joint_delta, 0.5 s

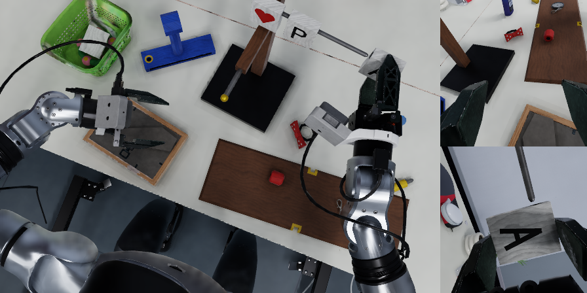R joints -53 -69 29 -16 -22 24 19, 412 -163 291, 97 22 1, -1 0 100, 56. L joints -31 95 -44 -12 -64 -17 -45, 259 125 138, 31 -87 -37, -95 -27 -16, 63. Camera 133 -37 833, 18 7 -98, 37 -93 0

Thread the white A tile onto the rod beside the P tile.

R477527526485477535518489 L500500500500500500500501
